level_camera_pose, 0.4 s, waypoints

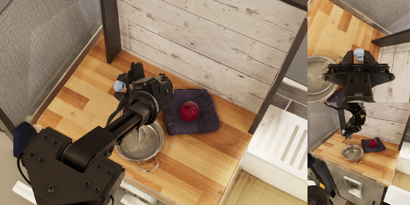R -55 751 403, -42 77 49, 18 -46 87, 21. Camera 832, 0 90 44, 100 0 0
R486688351458577549518454587021

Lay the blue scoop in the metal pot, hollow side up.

R490679347442569542523464590000
